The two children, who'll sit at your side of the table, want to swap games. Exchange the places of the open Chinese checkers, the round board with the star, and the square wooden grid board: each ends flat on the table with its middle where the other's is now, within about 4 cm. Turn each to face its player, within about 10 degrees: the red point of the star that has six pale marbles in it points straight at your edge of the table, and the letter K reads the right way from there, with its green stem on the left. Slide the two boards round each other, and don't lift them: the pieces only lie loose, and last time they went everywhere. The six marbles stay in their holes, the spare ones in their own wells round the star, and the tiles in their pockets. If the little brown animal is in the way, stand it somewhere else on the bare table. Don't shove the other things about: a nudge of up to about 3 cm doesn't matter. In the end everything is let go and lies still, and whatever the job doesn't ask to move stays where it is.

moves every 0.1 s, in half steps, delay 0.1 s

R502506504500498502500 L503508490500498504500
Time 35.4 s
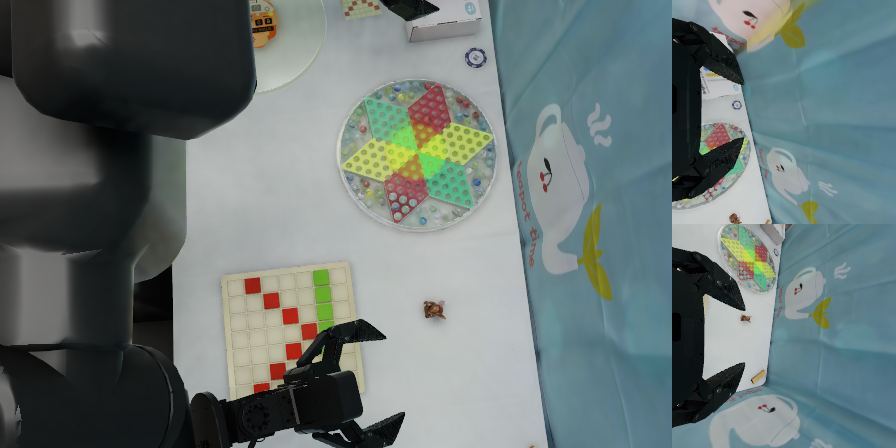C577 R529718251578559520523502403095e401645224 L548717389581557484482498402095e418670368

R505510507500498504500 L506516481501496508500
R512520515497494508500e535522454 L513528453500494514491e518506518
R516528522497492512500e549532443 L519540436500492520491e532512520
R521534527494486513491 L519548420497494524483
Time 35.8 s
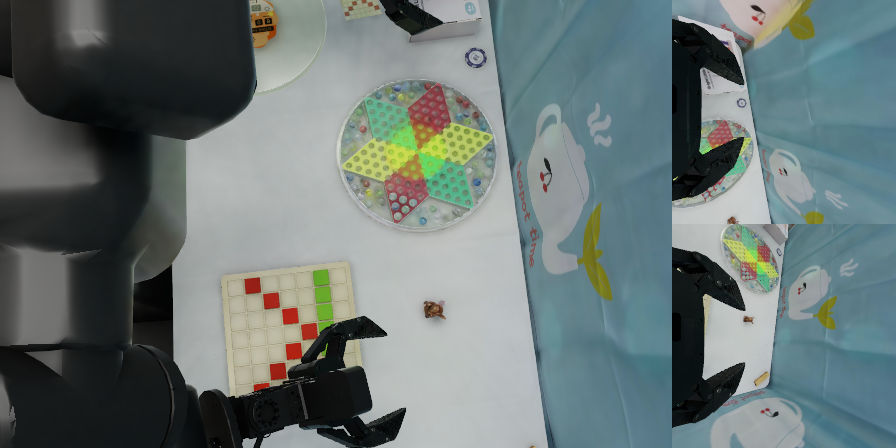C577 R530723253573565521526502403095e406649221 L549724383575566490489497401090e423672368

R525536529494488513491 L524548412495492524487
R529536529494488513488 L525548408496492522483
R531536530494488513492e575552480 L523548406494492521488e566522471
R531536528492488513491e578548483 L517550407494492519484e560518471
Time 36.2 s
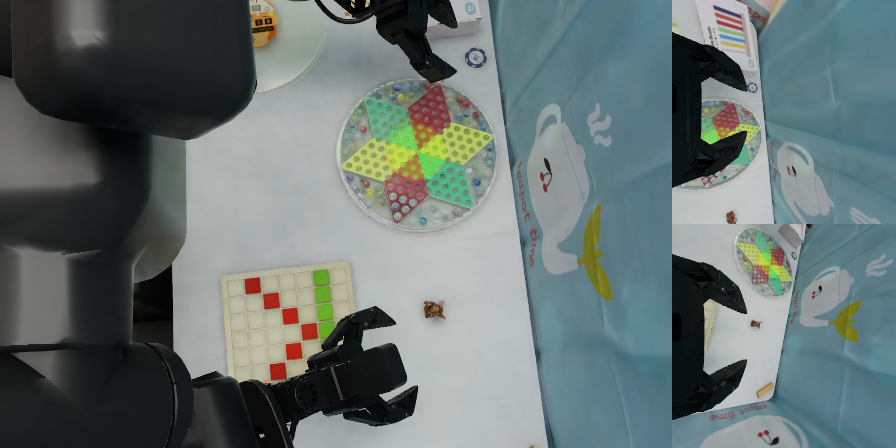C577 R533732259563574524533502406083e418658216 L553735366563577492497493400072e434677363

R531536526492488513494 L514548415496492520488
R531536530492488513492 L508550408492492519484
R531536530492488513494 L510546409492490519488
R531534530492488513492 L506548414494490519484
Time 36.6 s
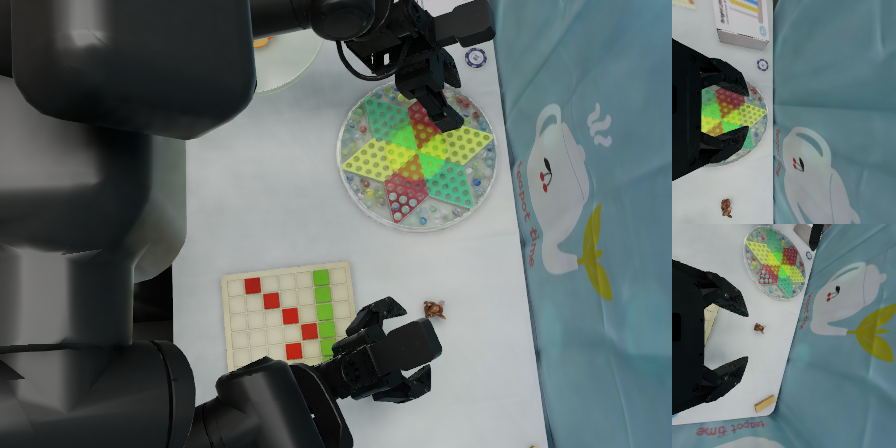C577 R537740264552582524541501409075e433666216 L554745349552585493506489401055e445679357

R531534528492490513494 L505546416494492519488
R531536530493490511492 L502546416494490519484
R530536534492490513494 L501544418496488520488
R529538531492488513492 L498544415496488522484
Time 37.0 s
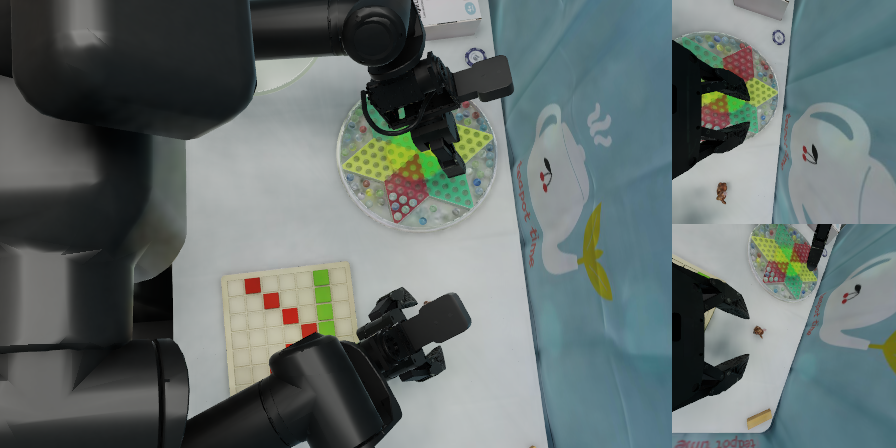C577 R540749269541589522547500412067e448672219 L554755333540592494516487402038e455679356

R533534532493488511494e589514514 L496542413493488523488
R527534525490490513492 L495538421493488523486
R526532521491492511495 L494534427496488522490
R524520519495494507495 L496524447498492516491
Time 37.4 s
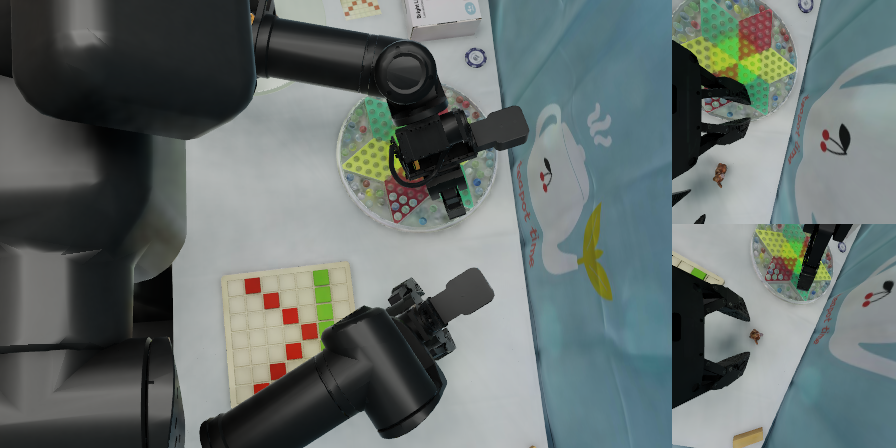C577 R545757274531593519553500415060e462675222 L552762316525597492528485405023e466678355

R512514515497494506500 L498516464499496510494
R509506507 L502506484
R504502504 L501502494
hold
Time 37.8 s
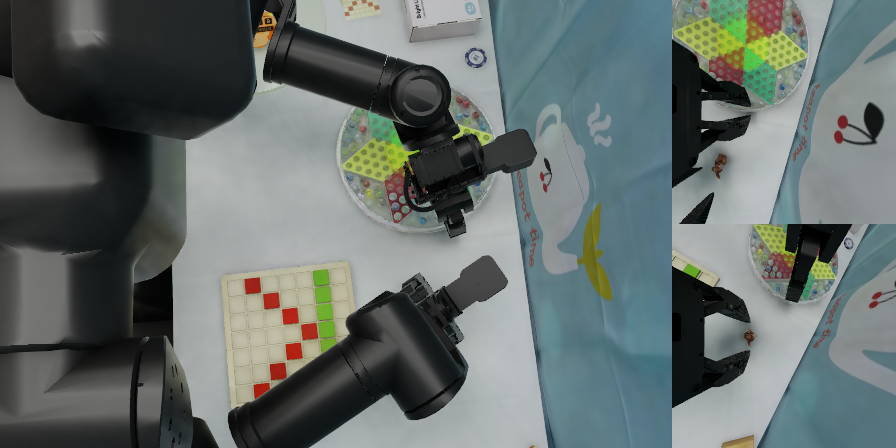C577 R547758276529594519555500417057e467675224 L552764312521597492531486406018e471677354

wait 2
R500506500 L498504498
R498512500 L496506498
R498524500 L494512497
R496536498 L490518497e509498525
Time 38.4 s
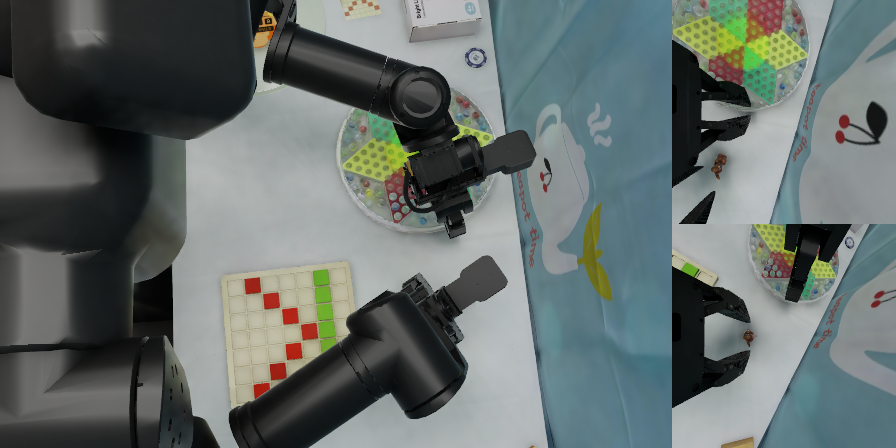C577 R547760276529594519555500417057e467675225 L552765312521597492531486406017e471677355

R492544497 L488524497e513496532
R492544497 L491526507
R494538497 L496520500
R496530500e509496493 L498518500
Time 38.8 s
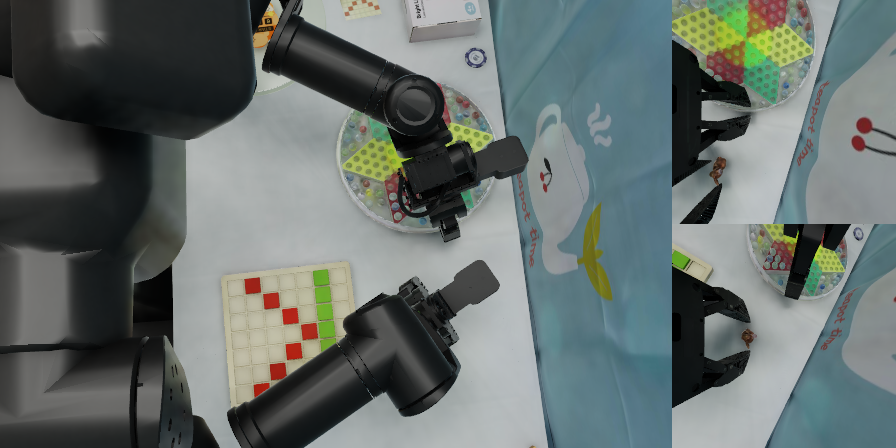C577 R546769276528594519555500417057e468675225 L550770311521597492531486406017e473677359

R500518500e511496491 L500512500e518494520
R503512490 L500506498e519494526
R505506493498502498461 L501504508504502500483
R502502496498502500460 L499502506502500500483
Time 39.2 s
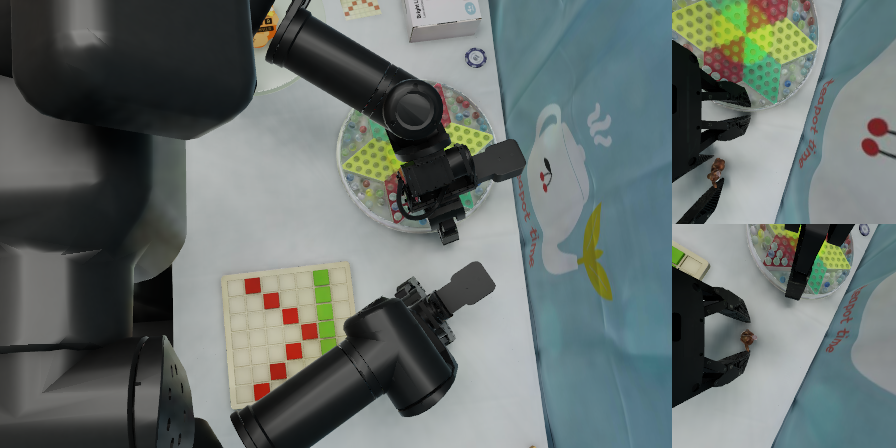C577 R546771276529594519555500417050e469675224 L551771311521598492531486406012e475676361

R500500498500500500468 L500502504500500500489
R500500498500500500486
R502500498500500500490
R500500496500500500490
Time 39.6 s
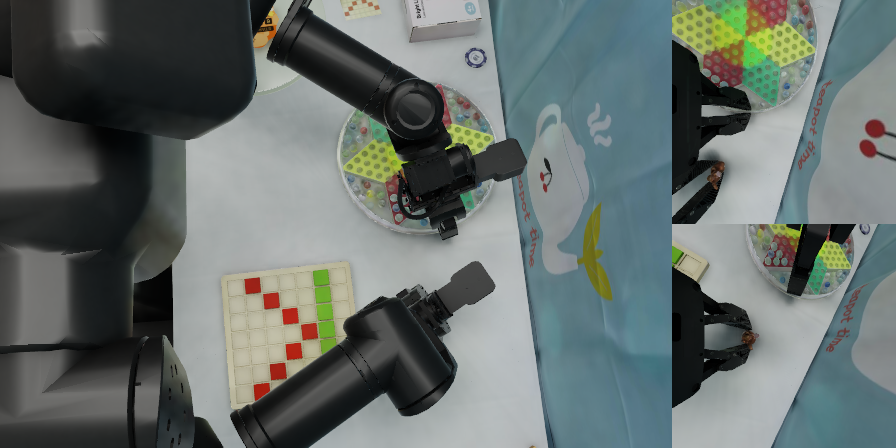C577 R546771276528594519555500416028e469675224 L551771311521598492531486406004e475676361

R500500498500500500490
hold
hold
hold
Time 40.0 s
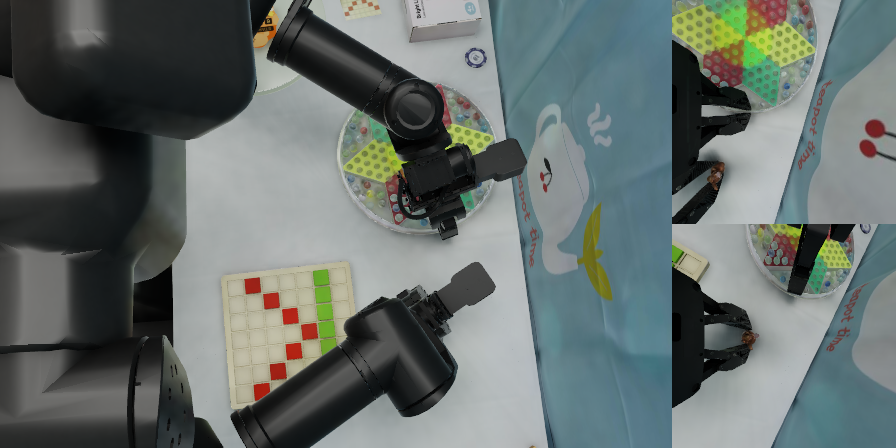C577 R546772276528594519555500416028e469675224 L551771311521598492531486406004e475676361

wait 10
R500492500 L492500499
R500484500 L488500499500498502497
R501470492 L476498497502496504497
R502460486 L470496497502496504497e488502517
R500460464498504498490 L461496490500494504497e484502520
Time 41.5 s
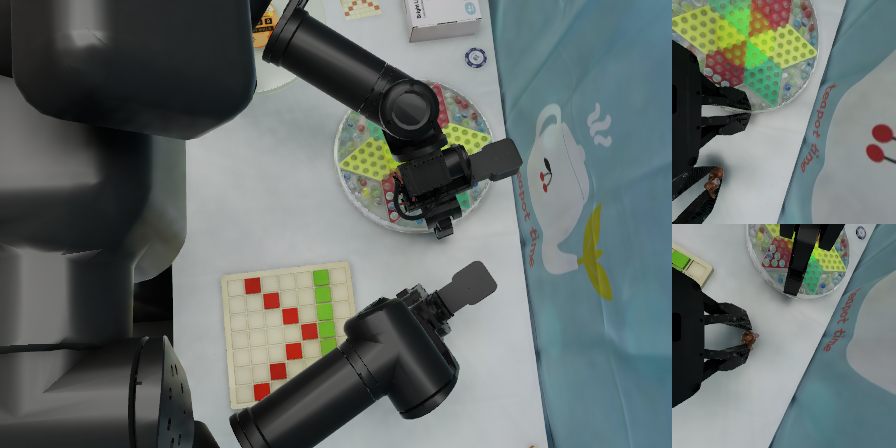C577 R545766275528594519555501417028e468674222 L547771311519598493534487407004e472677362

R498464443 L457498493504496504497
R492482413498506500490e479478439 L451498490501496506497
R492494394498508500490 L449498488499494506497
R492502378496508500490 L449500490501492506497
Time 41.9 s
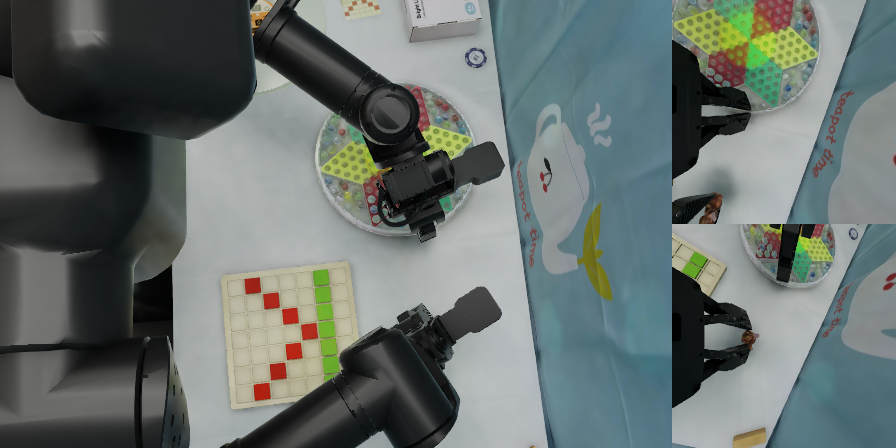C577 R545761261530594518552500414028e464671213 L539770310516599496537490408004e468677364

R487502384498506502490 L449502492501492506497e478502514
R487506388498506502490 L451500490499494506497e482502518
R490508392498508500490 L451500492501496506497
R488520414498506502490 L451500492501494506497
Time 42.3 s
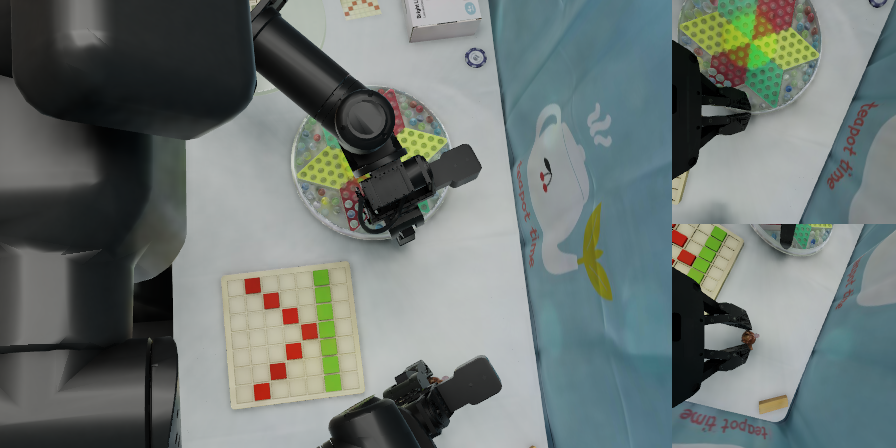C577 R544761240531593518548501412028e459665202 L529770309512599498543493410004e463678365

R487532434 L447500488501494506497
R492538465498502502490 L447500488499494506497
R494540481 L449500488499494506497e481500512
R496532498 L449500490499494506497e484500514
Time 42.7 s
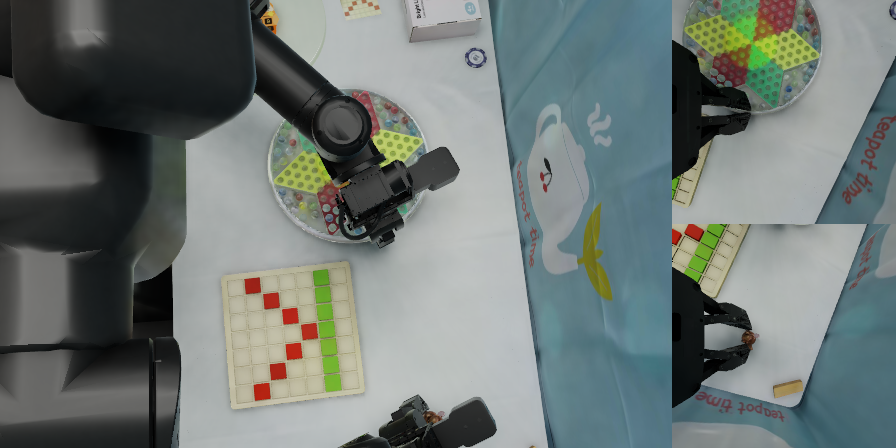C577 R542768232530594516547500412028e458663199 L520770307508600499547495412004e457679366

R500524502 L450500494501494506497
R500514502 L449498492499494506497
R500510502 L447500490497494506498
R502504502500502500518 L447500492497494506498
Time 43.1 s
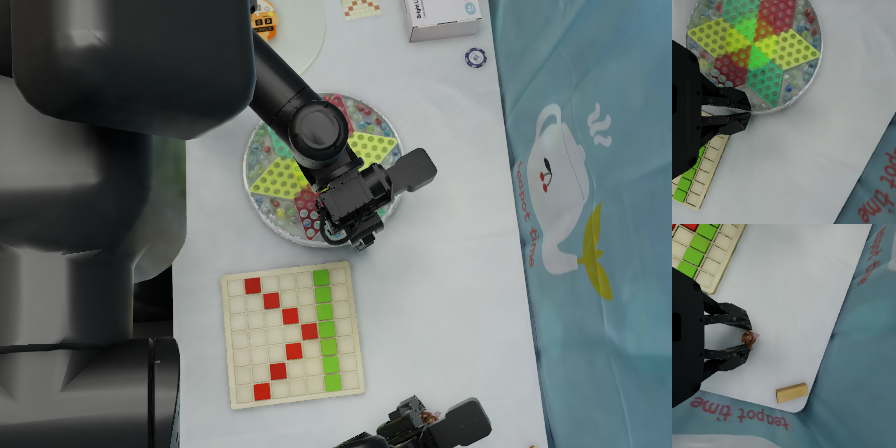C577 R542771231530594516547500412028e459664200 L511770306505600499551497414003e453679367

R500502502500502500518 L446500494497492506498
R500502502500500500536 L446500494498492504498e474496517
R500502502500500500528 L446500494498494504498e476496519
R498492500500500500520 L449500492498496504498
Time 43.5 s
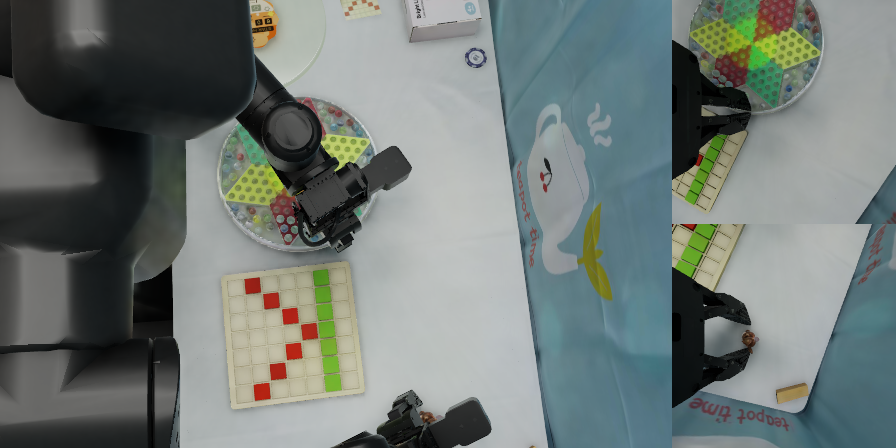C577 R542771232530594516546500411059e458664200 L501770306503600498556497417003e446678369

R494484497500500500509 L451498490495494506498
R489466493500500500506 L453498493495494506498
R483454486 L458500495498494504498
R485448486498500498506 L470500497
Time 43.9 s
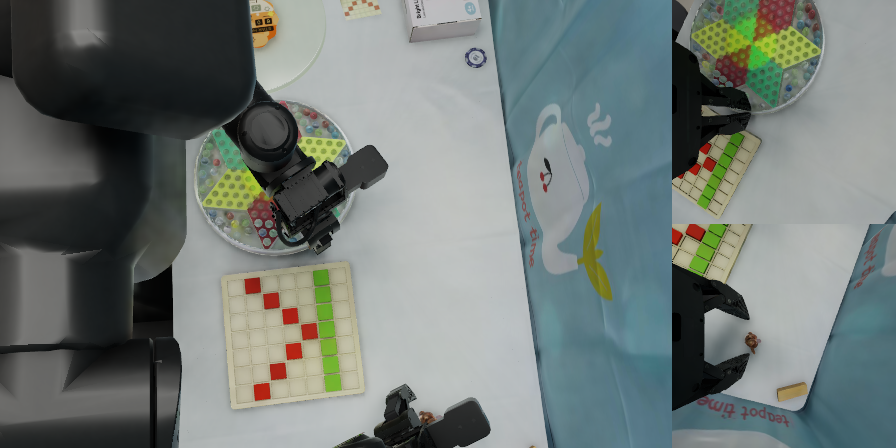C577 R540765231530594516546501411069e456662198 L493770305500600496559497420003e442677370

R483450486498500498505 L478498496
R483462490500500500505 L490498497e505498511
R489474489 L494498497e509500511
R495488493
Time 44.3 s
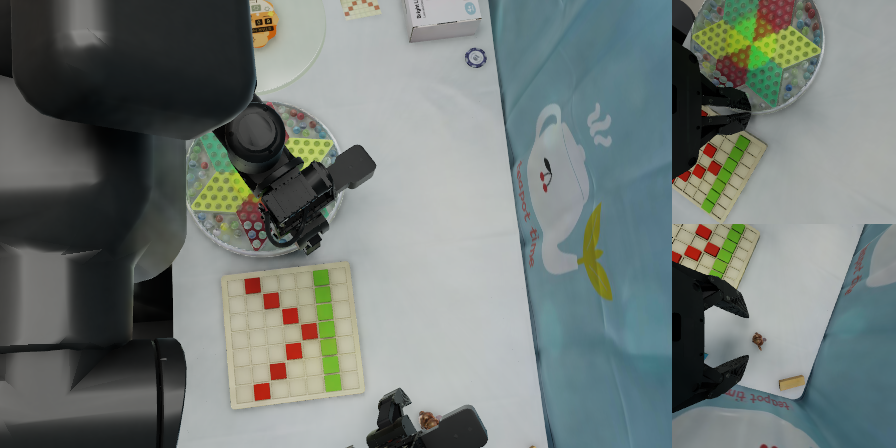C577 R538757230531594516546501411075e452659195 L490770304500600496560497420003e440677371

R498496496
hold
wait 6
R490500503 L500504500
R477502505498502502500 L500506500
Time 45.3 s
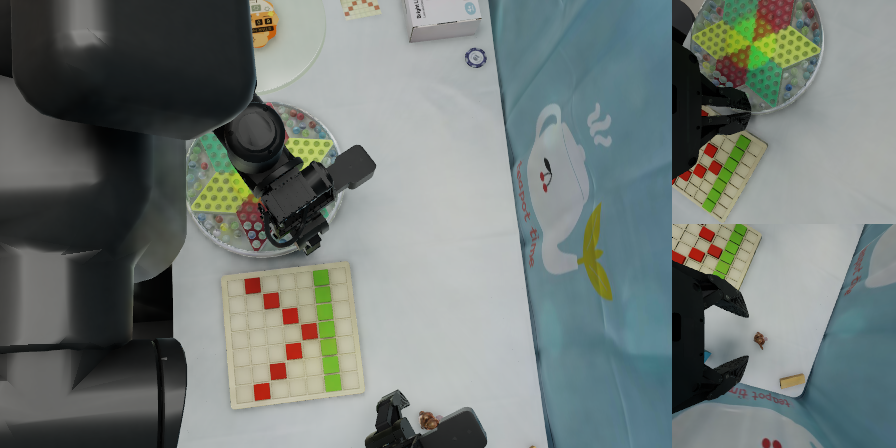C577 R537757229531594516546500411075e450659195 L490770304500600496560497420003e441677372

R454506515498506504500 L500506500498498500515
R437508525500508504500 L500504500500498502515
R418512531501510506505 L498496502500500502512
R408514532499512508505 L500490502500500500505
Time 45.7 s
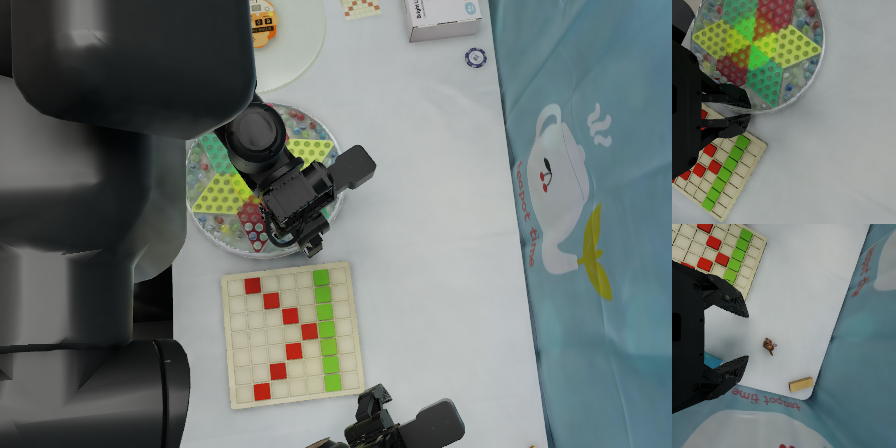C577 R526758232530595512542498409076e443659198 L490770304499600495560496420015e441677372

R406514534499512508506 L501476510502502500500
R405514536501510508500 L498468518502504500500e505494527
R406516534501510508505 L502462538502510498505e507488549
R408516532499512508500 L505460561505516494505
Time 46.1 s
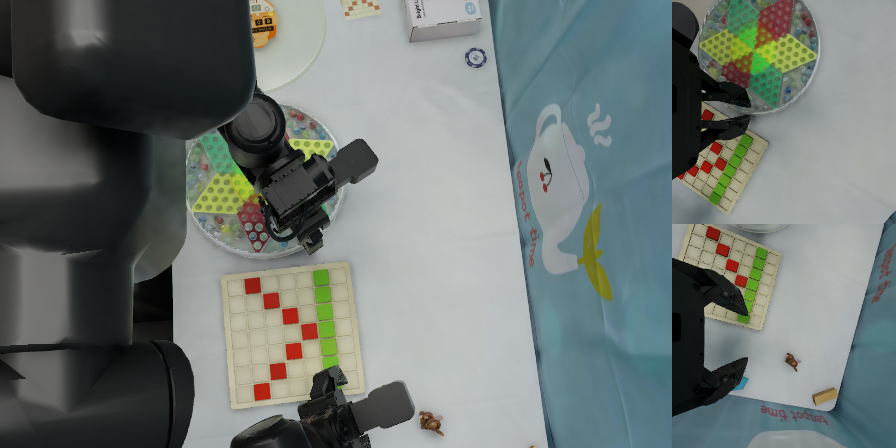C577 R509760237526596508535499406082e431658204 L490764307500600496557497418017e442675378

R408518534499512508505 L510462588505524493508
R405518538501512508500 L512466606507528493506
R403520535501512508500 L518468621509530491509
R404520533501512508500 L519466619507530491507
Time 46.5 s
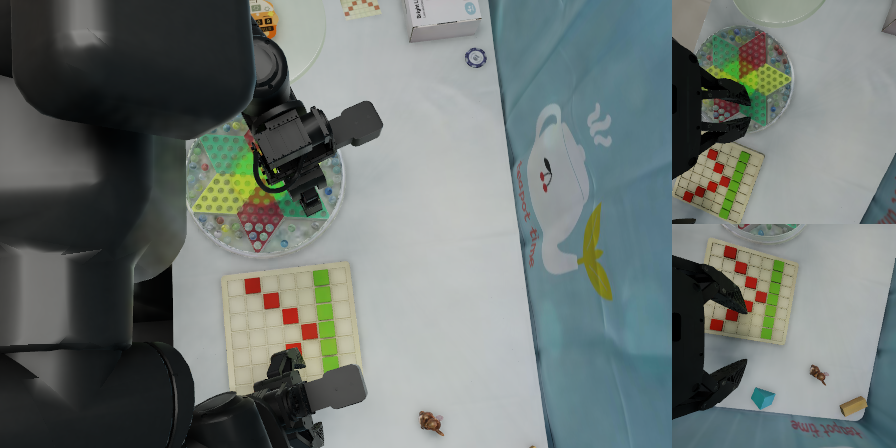C577 R492763243522597505527499404086e419655210 L492757326504600499540497409025e444667395

R404520533501512508500 L517466621505530491510
R404522533499512510500 L517468621505530491508
R402524533499510510506 L516468623507532491510
R403524535501510508506 L516466623507532489507e505400579
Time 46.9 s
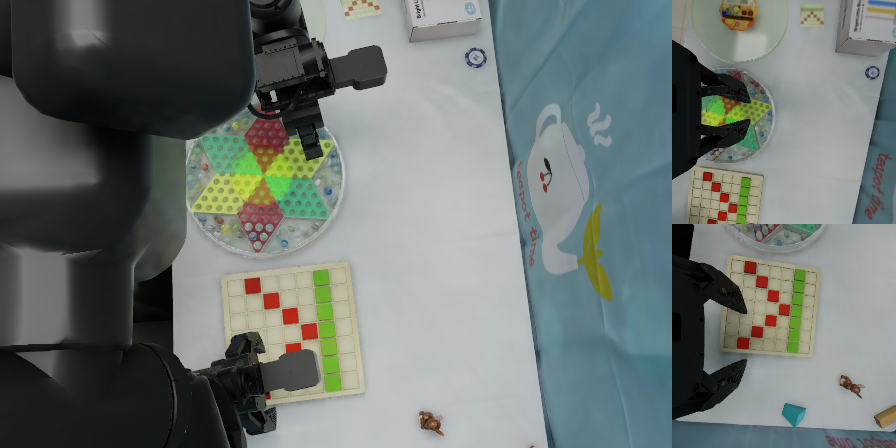C577 R475767248518598502520499402087e410651216 L494750348510599499519497402035e446650415

R408524530501510508507 L516466623505530489510e506388573
R414522529501510508505 L508468622505530491507
R437516521499508506500 L507470614507528493509
R454512517499506506500e497492494 L505474599505524494506
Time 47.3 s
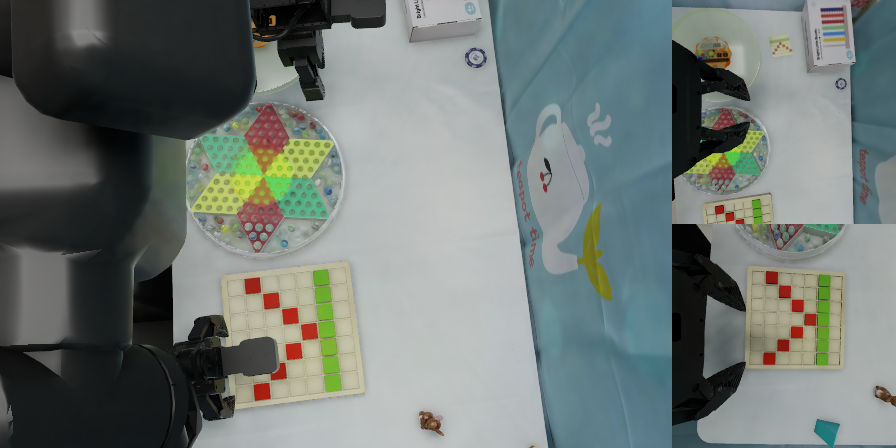C577 R460771253514599501513499401094e405647219 L498743371518598498497498400045e449629427

R479506510e508498481 L502482569502518496505
R494504501 L500490550504512496500
L500496522
L497500510
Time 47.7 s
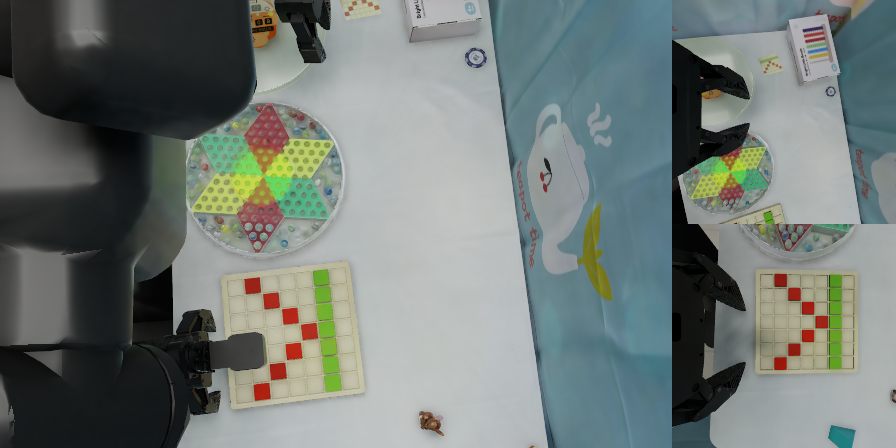C577 R457772254513599501512499401094e405646218 L499740381520598497488500401049e452616431

L496502502
L496502502
L496502502
L498502502
hold
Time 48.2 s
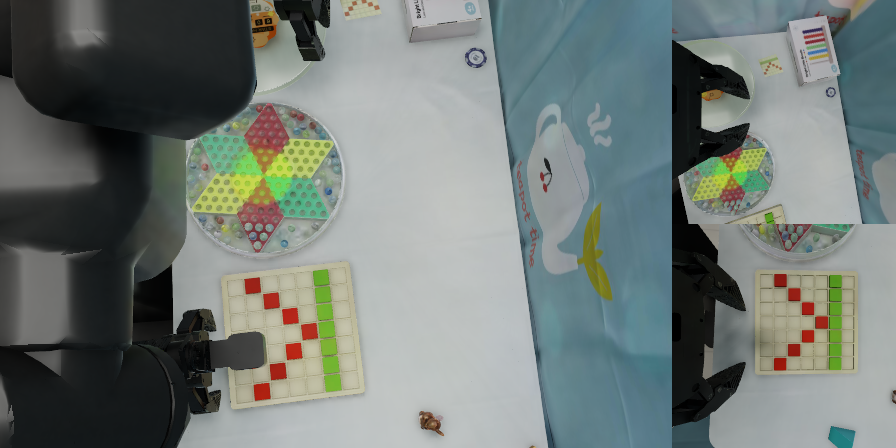C577 R457772254513599501512499401094e405647218 L498740381520598497488500401049e452616431

hold
R500504500
R502508498
R504518500
R508524501e519516490
R510524503502498500500e521518488
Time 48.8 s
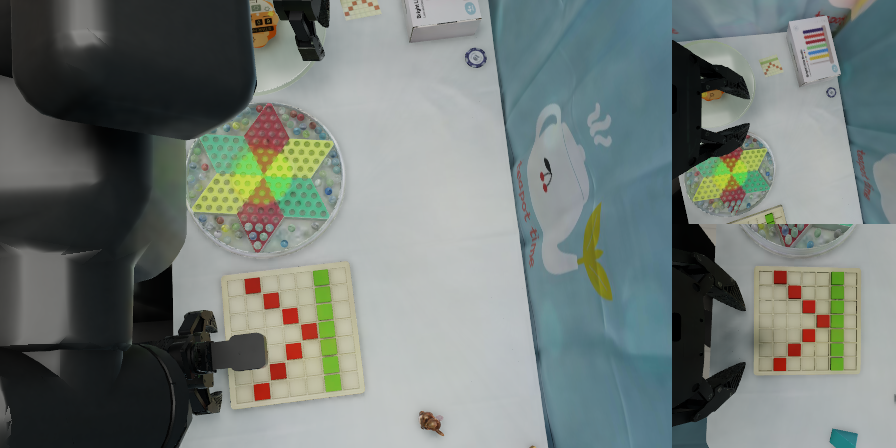C577 R457775254513599501511500401094e406648218 L498741381520598498488500401049e452616431

R514522498
R518514498500496498500
R522508500
R528502499500492500500
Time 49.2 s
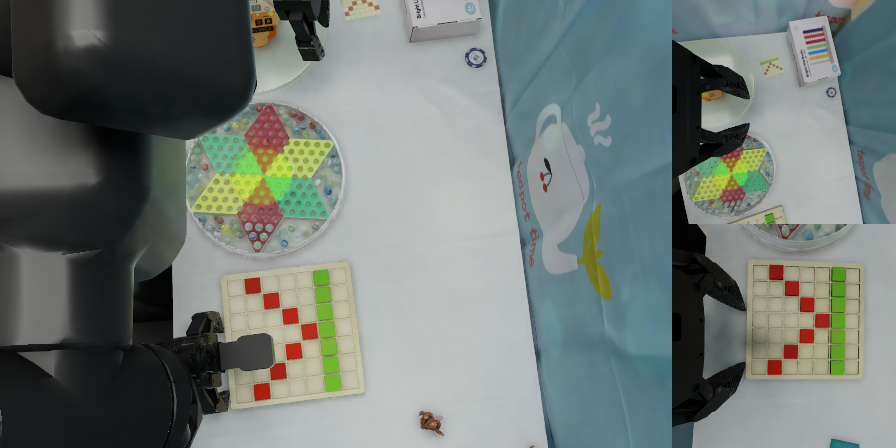C577 R460778254513599502514500401094e410651216 L498741381520598498488500401049e452616431

R535500496500490500500e531518477
R547498495500486498500e537520474
R549498491500484498500
R553498496500484498500
